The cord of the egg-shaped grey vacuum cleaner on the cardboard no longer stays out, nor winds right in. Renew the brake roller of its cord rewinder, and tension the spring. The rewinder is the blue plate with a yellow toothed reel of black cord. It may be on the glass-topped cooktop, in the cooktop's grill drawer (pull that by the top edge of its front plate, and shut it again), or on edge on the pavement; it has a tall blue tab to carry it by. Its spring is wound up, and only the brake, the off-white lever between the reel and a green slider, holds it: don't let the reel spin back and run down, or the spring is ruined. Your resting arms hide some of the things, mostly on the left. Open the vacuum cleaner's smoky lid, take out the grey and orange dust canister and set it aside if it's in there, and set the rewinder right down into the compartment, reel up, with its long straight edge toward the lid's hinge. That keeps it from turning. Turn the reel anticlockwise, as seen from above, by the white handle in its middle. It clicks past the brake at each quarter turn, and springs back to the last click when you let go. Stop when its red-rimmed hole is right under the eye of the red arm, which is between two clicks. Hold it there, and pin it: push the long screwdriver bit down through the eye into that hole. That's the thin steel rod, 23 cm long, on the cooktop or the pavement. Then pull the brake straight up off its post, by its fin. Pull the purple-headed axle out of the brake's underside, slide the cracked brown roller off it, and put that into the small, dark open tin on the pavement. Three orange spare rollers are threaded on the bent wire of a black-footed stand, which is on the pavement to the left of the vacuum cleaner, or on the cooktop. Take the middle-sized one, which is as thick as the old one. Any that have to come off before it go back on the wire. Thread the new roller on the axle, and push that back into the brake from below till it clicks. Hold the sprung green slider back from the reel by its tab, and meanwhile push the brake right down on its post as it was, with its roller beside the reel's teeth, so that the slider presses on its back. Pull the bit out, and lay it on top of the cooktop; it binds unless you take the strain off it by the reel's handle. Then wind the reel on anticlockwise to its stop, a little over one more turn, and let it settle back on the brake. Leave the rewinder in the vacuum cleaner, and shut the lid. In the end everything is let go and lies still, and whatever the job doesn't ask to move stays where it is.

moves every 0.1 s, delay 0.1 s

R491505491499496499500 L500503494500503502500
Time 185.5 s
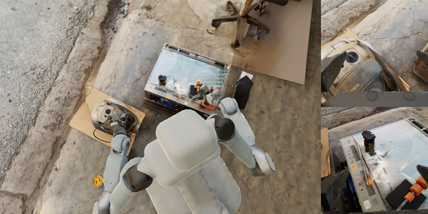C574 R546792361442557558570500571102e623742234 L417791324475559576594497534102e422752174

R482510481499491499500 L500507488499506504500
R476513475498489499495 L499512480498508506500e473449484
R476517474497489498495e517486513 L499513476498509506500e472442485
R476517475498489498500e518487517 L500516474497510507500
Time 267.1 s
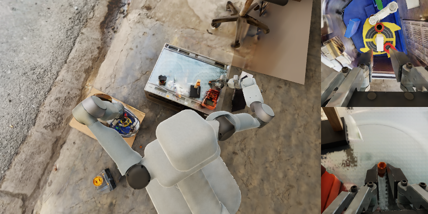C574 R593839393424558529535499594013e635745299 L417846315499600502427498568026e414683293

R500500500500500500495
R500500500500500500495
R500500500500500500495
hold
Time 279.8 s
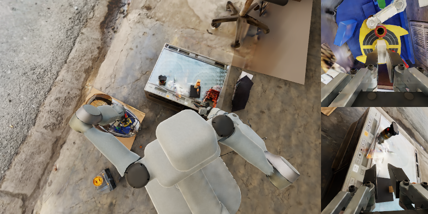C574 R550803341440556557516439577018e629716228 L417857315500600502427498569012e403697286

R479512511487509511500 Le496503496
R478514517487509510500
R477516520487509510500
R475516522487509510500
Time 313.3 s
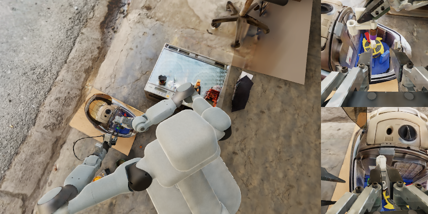C574 R408822306431570518525499597008e536760341 L415821292533561572593492465027e391699191

L492506514509504501500
L491503514507503501500
L493500510504501501500
L496502507504501500500
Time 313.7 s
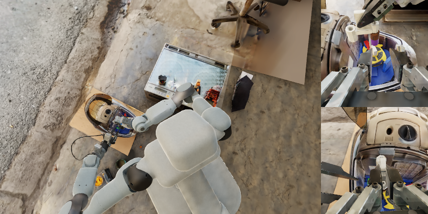C574 R408822306431570518525499597008e536760341 L413823296536554576591496459027e399718178

L500504506504503500500
L498505506504503500500
L497503508505503500500
L498504506504502500500
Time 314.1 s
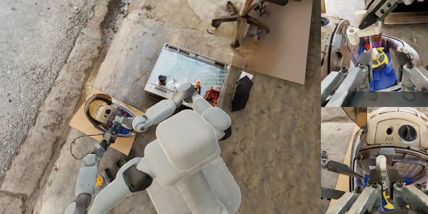C574 R408822306431570518525499597008e536760341 L413825298541549577589498454027e402726177

L498502504
L499500502
hold
hold
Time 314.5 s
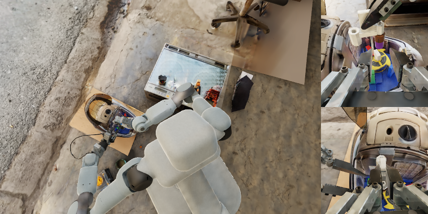C574 R408822306431570518525499597008e536760341 L413825299541548577589498454027e404730177

hold
L503503507
L506507513
L508509517
L508510519
L504506513
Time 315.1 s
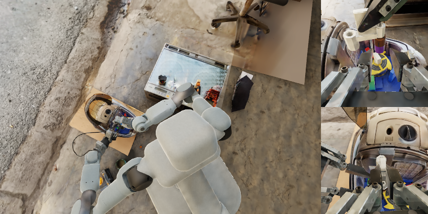C574 R408822306431570518525499597008e536760341 L416829305541548577589498454027e406736178

L503504509
L502505508
L503503505500500500473
L500501502500500500473
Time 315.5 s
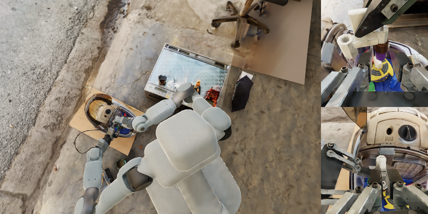C574 R408822306431570518525499597008e536760341 L417830308541548578589499454017e407740180

L499501500500500500484
L499501500500500500484
L499500500500500500484
L499504500
